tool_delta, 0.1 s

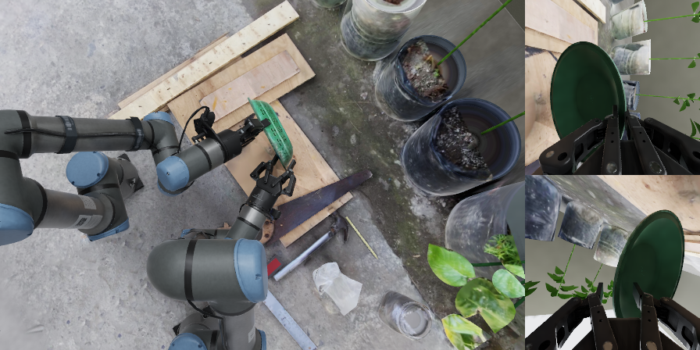R 64 990 218, 49 6 87, -82 37 44, 50. L 3 915 301, 71 44 55, 35 -90 26, 11. Camera 1202, 0 99 17, 100 0 0

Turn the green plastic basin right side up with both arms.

R500500500500500500496 L500500500500500500489
